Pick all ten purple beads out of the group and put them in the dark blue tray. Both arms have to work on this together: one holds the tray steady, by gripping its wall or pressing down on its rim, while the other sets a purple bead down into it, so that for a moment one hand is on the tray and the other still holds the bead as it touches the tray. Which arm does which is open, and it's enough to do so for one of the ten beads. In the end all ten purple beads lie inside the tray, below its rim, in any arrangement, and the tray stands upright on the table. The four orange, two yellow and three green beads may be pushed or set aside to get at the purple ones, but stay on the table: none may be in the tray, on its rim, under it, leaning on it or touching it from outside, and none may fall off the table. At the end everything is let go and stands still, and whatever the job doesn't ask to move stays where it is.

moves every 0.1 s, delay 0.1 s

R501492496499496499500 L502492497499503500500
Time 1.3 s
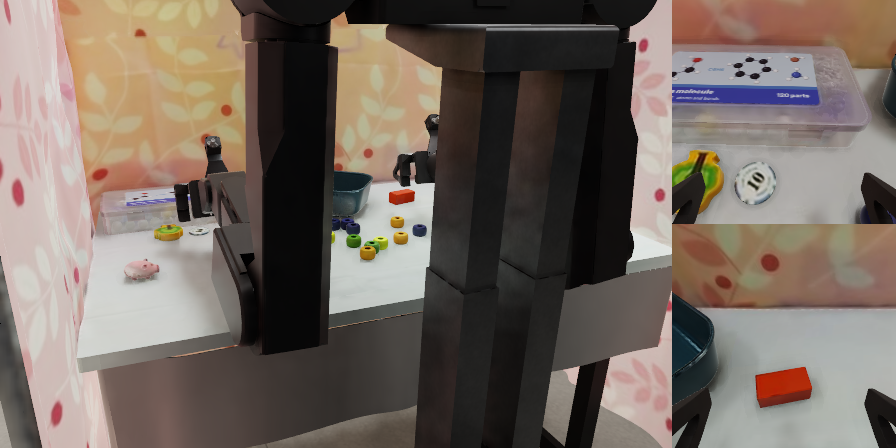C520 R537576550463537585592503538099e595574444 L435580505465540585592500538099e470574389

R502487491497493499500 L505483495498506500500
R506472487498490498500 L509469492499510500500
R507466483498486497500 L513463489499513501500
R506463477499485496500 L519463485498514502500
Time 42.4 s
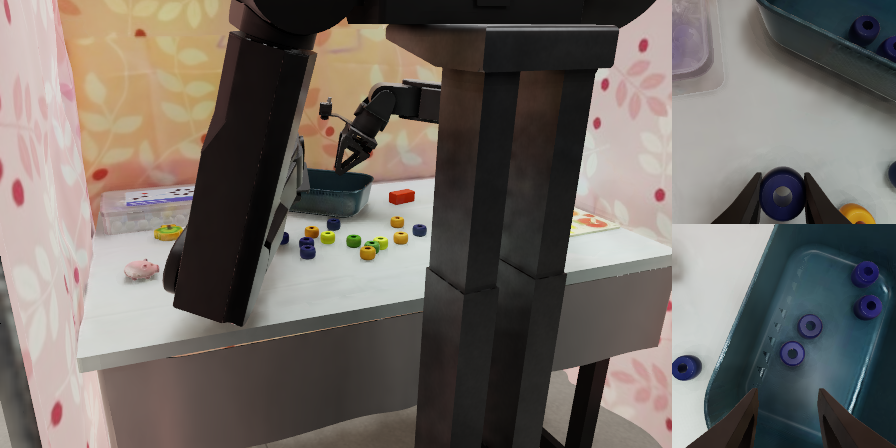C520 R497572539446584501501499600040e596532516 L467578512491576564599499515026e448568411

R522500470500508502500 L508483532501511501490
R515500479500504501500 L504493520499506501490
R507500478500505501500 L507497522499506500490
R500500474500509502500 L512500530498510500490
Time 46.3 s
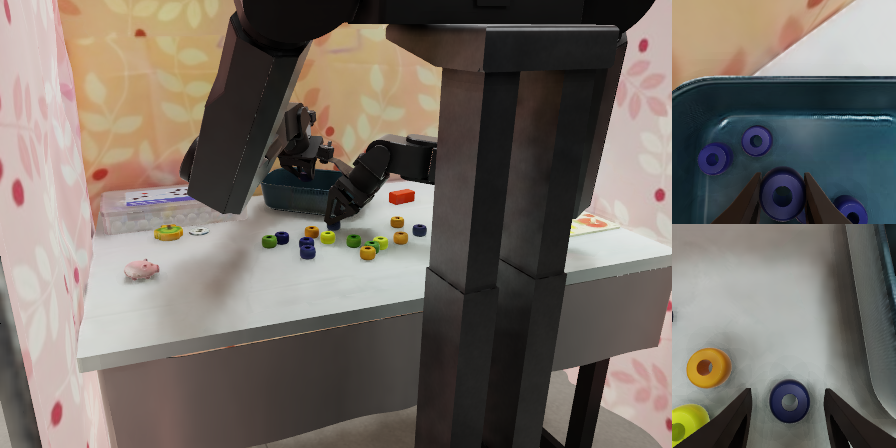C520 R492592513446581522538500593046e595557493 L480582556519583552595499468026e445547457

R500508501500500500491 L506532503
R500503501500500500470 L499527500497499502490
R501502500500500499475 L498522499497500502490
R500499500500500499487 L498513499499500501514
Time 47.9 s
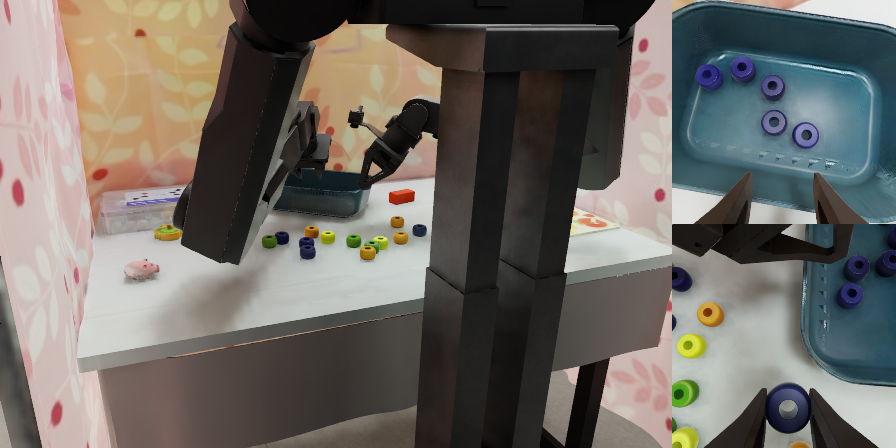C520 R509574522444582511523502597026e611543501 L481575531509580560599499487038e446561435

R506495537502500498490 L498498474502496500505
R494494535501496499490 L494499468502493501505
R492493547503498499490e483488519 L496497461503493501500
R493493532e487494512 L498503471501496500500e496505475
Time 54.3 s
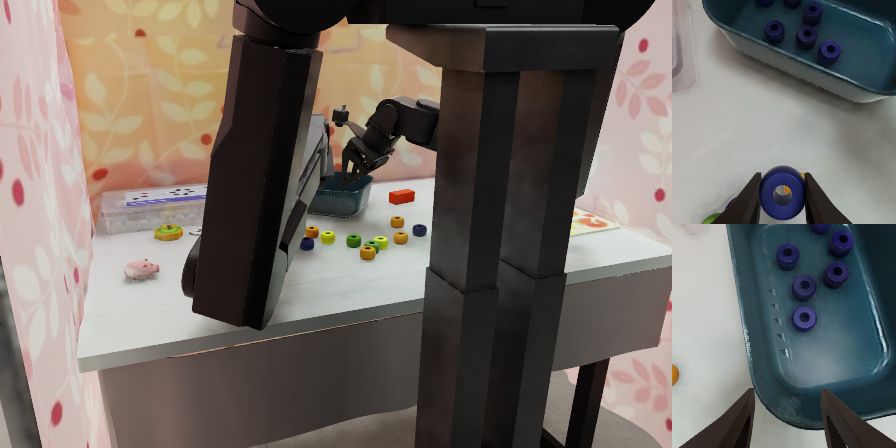C520 R502576527452583528550500587042e600552497 L477572508491575565599500513026e455570412

R529499480500509501500e525503483 L497500531498504499490
R536503471499509501500e532503478 L492499539498503501490
R527505477499504499500 L491494529
R523504475498504500500 L494498526499502501490
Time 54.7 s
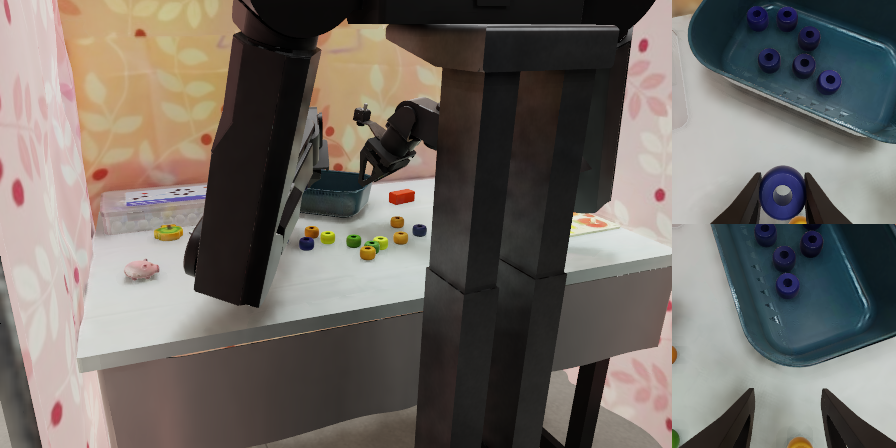C520 R512575522455582535561500579042e607554491 L476572519494577563600500510026e453568422

R527501476500508500500 L496500531498504500490
R534504468498508499500 L493501538498503500490
R524504476498504500500 L492494529
R523501479499505501500 L493499526498502501490
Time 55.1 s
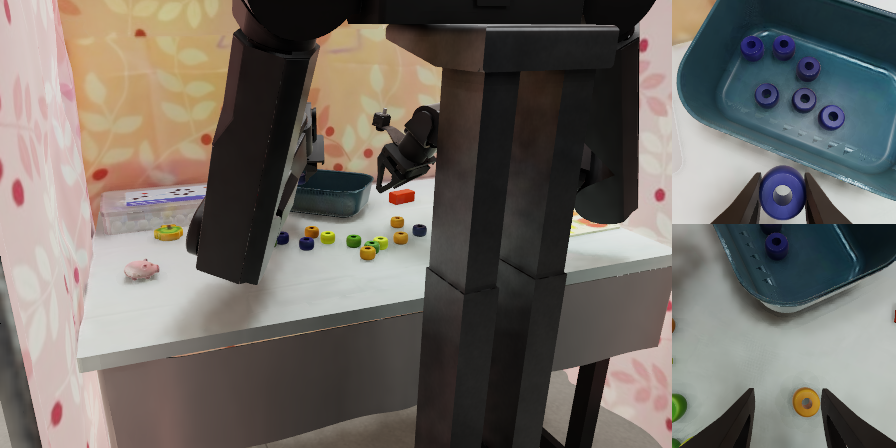C520 R520576515459582539569500572042e613556484 L474573531497578562600499505026e451564432

R530500478500509500500e523497482 L495501531497504500490
R535504469498509500500e527497476 L493502538497503501490
R524503476499503499500 L493495529
R516510482498504499505 L494501524498502500490
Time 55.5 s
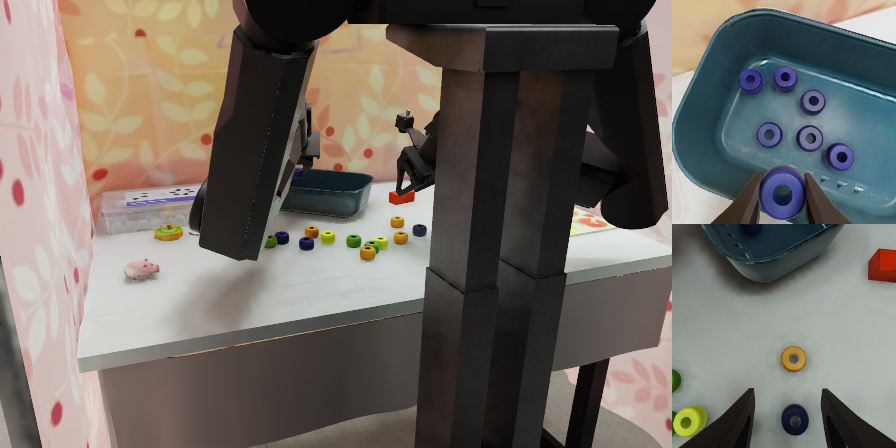C520 R530576508463581545578500563042e619556477 L473573542499580560600500501026e450560442

R514515489499507500505 L496503525498503500490
R514520486498506500500 L494506525497502501490
R513520487498505499500 L495498524498502500490e494483522
R509516491498505499500 L496498518e494485517
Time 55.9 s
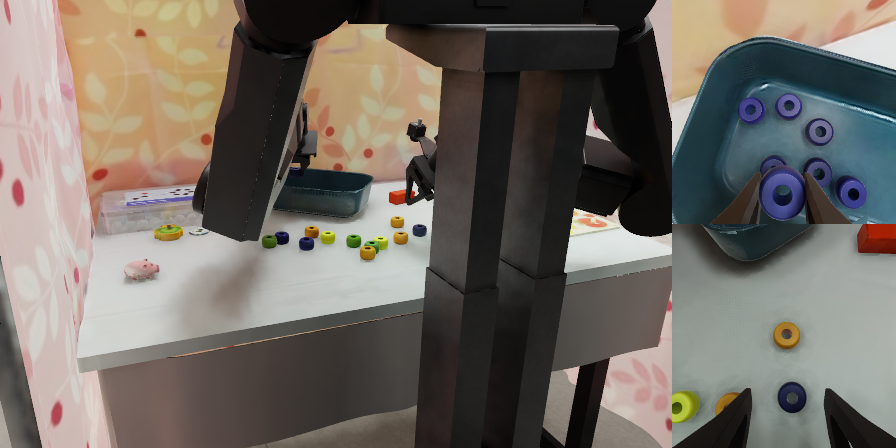C520 R534580506466580550583500556046e621557472 L472576550503582557600498497026e449555449

R505515493498504499500 L497504511498502502490
R502515495498502499500 L500508506498503501490
R503515496498502498500 L501507504
R504514496497502499500 L501504505498502501490
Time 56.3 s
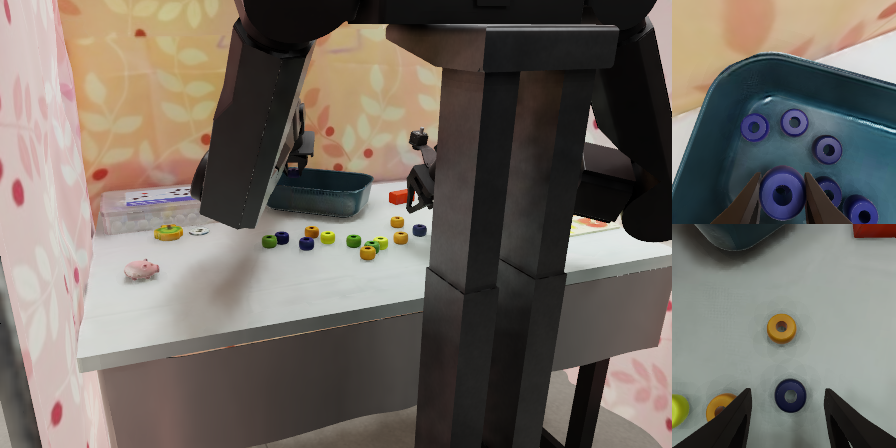C520 R534583507468580551585500553046e621559469 L470579553503584555600499497026e448552452

R503513495498502499500 L502502506498502501490
R504514494497502499500 L502501507
R503513494498502499500 L502502505499502500490
R504510494497501499500 L502501503
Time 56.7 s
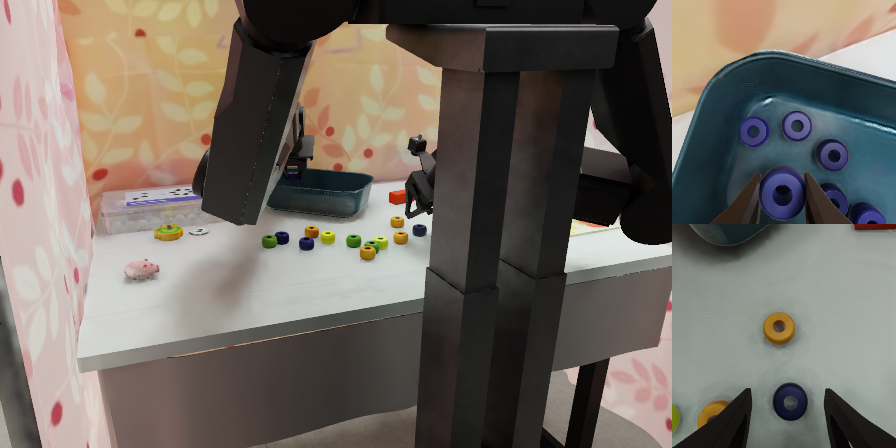C520 R534586507469580551586500551046e620559468 L471581554504585553600498495026e449552454

R504508493 L501498503
R504506494 L501495503
R504506494 L501495503
R504505494 L501496502
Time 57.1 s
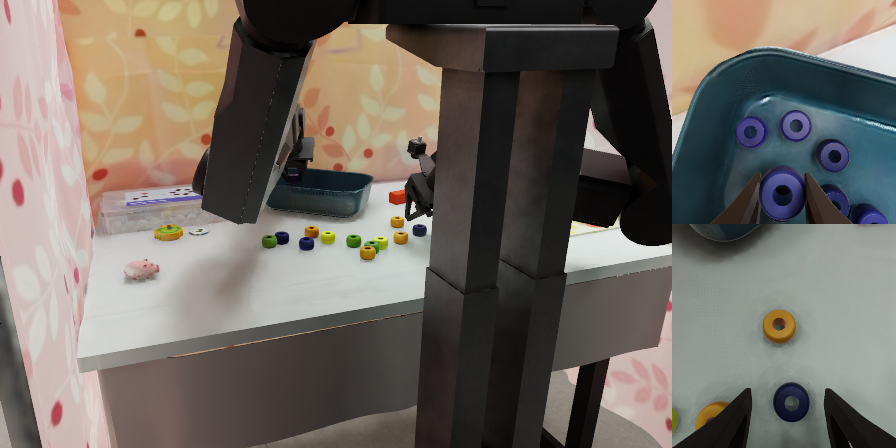C520 R534586507469580551586500551046e620560468 L471581555504585552600499495026e449551454

R504505494 L501498501
R503504496
R502502498
hold
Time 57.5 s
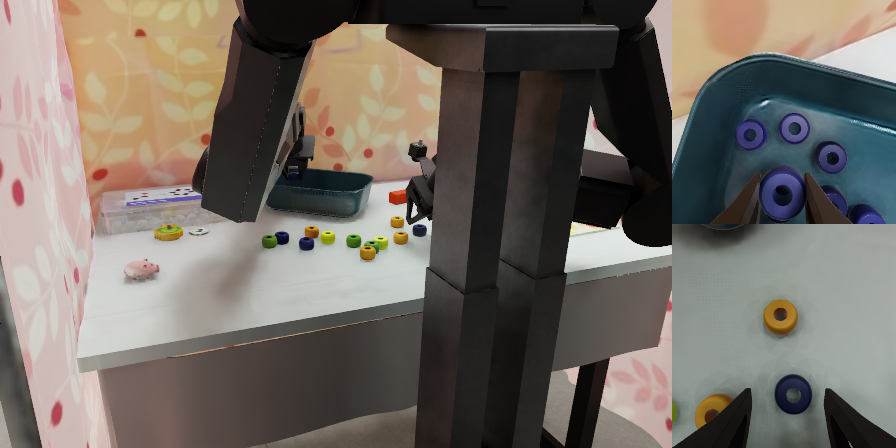C520 R534588505470581550586501551046e620560467 L471581555504585552600499494026e449551455

hold
R501506501 L501510502
R501512503 L501520504
R502517503 L501528503
R502517502 L501528502
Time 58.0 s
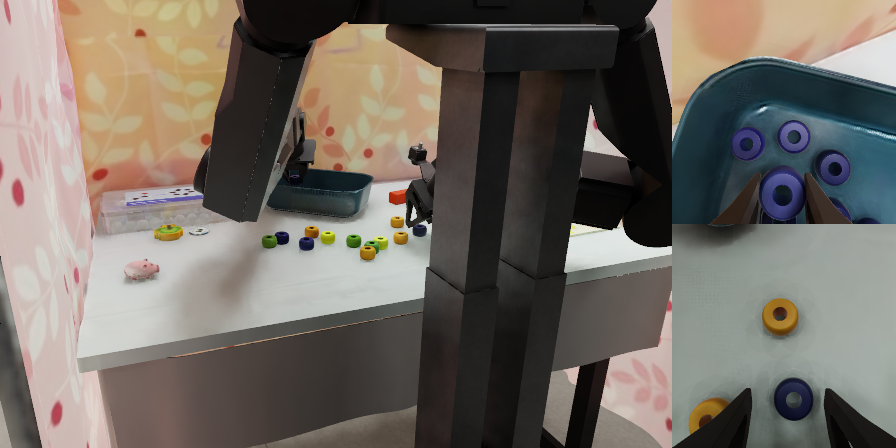C520 R534591506469581550586501551046e621560466 L471585557504584554600499494026e449551455

R502512501500501499491 L500523500
R501507500500501499491 L499517500
R499502499500500500470 L499510499499500501514
R497500499500500501475 L500506499499500501514
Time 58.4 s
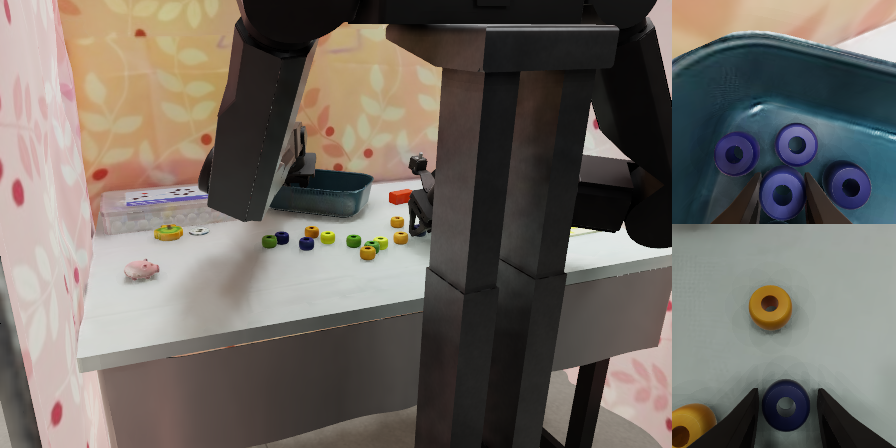C520 R535594507471581550586500551026e621560466 L471591557504585553600499494028e451551456

R498498500500500501488 L500491495501499501511
R498497499500500501488 L500480489502498500500
R497485500500499500488 L501462480506497500500
R496474501500498500490 L497458470506494501500
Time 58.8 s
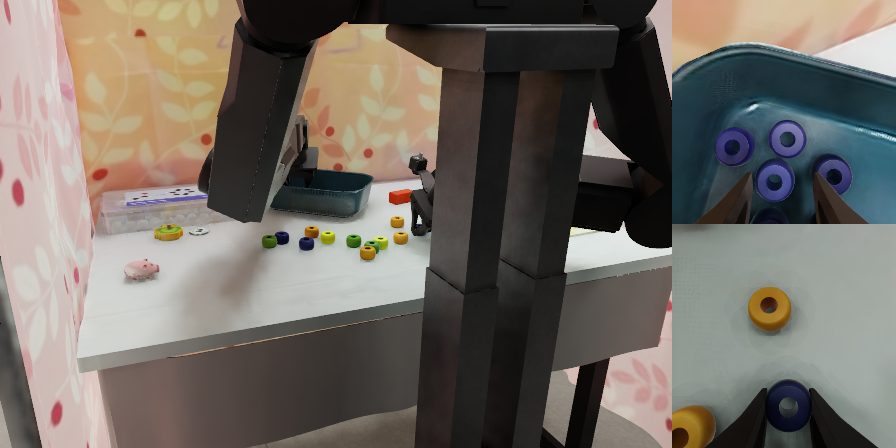C520 R536594506473583549586499551026e621560467 L473583555503584554600499496038e450553453

R488464509501496502490 L498471464506494501500
R482458519503495503490 L502482465506495500500
R481456524504494503490 L504491462504495500500
R488470515504496502490 L500495475502496501500
